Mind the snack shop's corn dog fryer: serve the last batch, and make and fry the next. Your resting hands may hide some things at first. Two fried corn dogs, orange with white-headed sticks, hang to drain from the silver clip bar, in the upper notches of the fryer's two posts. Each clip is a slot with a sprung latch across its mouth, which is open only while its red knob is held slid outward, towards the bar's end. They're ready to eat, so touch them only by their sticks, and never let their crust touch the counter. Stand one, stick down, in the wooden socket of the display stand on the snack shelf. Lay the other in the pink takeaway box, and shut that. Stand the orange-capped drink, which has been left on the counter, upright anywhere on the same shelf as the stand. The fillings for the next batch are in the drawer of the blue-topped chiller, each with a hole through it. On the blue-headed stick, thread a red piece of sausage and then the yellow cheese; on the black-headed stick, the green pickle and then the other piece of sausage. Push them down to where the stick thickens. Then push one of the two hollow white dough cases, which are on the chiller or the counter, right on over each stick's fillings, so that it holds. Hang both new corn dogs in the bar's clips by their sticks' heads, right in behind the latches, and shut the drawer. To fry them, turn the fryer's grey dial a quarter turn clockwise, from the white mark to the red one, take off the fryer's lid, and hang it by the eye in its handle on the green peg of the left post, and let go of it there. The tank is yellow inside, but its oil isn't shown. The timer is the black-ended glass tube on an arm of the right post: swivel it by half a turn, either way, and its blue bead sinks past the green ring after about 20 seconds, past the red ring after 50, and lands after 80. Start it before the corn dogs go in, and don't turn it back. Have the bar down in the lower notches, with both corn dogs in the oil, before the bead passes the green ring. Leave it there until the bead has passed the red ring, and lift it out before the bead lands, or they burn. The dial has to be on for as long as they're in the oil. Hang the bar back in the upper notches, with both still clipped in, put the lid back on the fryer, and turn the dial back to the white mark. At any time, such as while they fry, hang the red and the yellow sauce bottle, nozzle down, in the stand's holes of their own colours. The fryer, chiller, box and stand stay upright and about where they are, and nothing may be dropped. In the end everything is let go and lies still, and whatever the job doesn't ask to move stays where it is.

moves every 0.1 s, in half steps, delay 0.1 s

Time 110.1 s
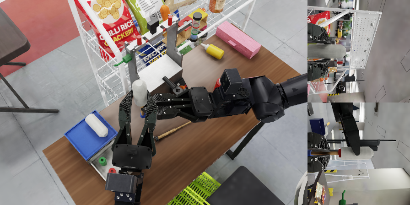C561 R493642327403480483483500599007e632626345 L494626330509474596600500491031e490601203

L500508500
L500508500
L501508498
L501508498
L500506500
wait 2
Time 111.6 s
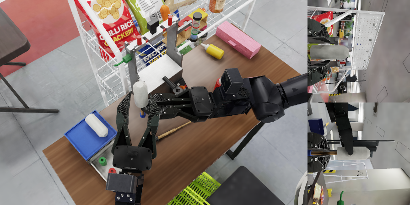C561 R493641327404479483483500598007e632626345 L494628330508475597600499491042e490601204

R500504503
hold
L498500473
L497500449
L494486447492502504500
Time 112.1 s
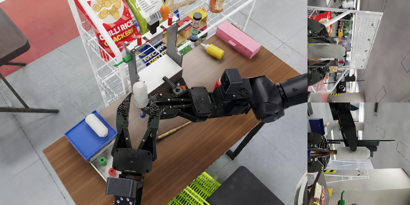C561 R493642327404480483483500599007e632625345 L494627326509474596600499491042e490598201

L497466455485504506500
R502498504516506502493 L502424497469508514500
R505496507533514503493 L510400536454512520500
R509492515553520504493 L511384570459514523500
R507492508536512503493 L509426553476510517500
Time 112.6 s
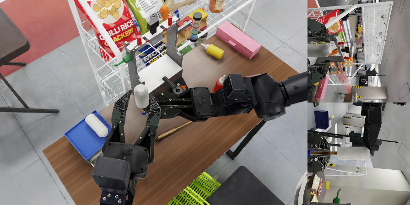C561 R494642328403481487490483598007e633625346 L495616325516504599599504483042e486575189

R507488511542514502493 L514440560478512516500
R505494504532510502493 L510466546477508510500
R509486507542512502493 L518444570482512514500
R506494505533510500493 L516478558480510510500
R508488509543514501493 L522460579480512512500
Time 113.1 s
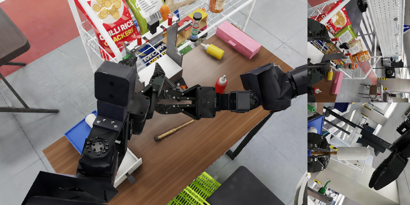C561 R496641331402484492501450586007e637621351 L498608339524529593596509473042e483570194

R505494504533510500493e516498500 L516476561480508512500
R508486506541512499493e523496503 L526466587477514513500
R505494507531510499493 L512488563480510510500e476528608
R511486509541514499493 L529476589479516511500e481512660
R514490514563520494493 L527512605456520517500
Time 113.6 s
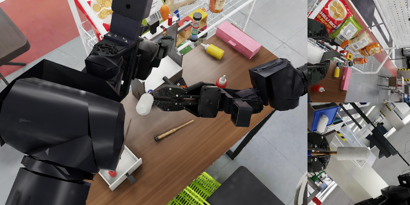C561 R497639333401487498509423563007e642620352 L502606355528552581592511461042e476575222

R517482514572522493493 L546512630448530520500
R517480511573522491493 L533514600451530520500
R517484511573520488493 L518526568454524520500
R519486512571520484493 L506536541470514515500
R519486518572520483493 L512538530484510510500
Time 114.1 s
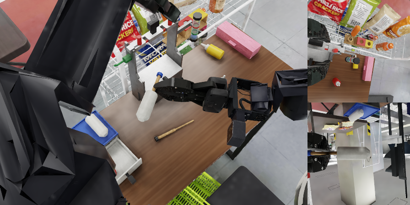C561 R501636339401493512507400500007e644617355 L509614377533583545580501439042e482561267

R518486516572518480493 L508542519492504504500
R515488520571518477493e483490512 L512538517
R516490525569518473493e488486516 L508522509
R518492532569520470493 L505510504
R516490538570518466493
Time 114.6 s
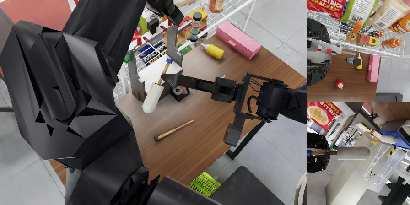C561 R506633346404502529480422440007e641614359 L511622381532586539578500437042e487560276

R515490542568518462493
R515486552564520461493
R513486558561520459493e490460533
R508494570548522459493e485466526
R504494579537524463493
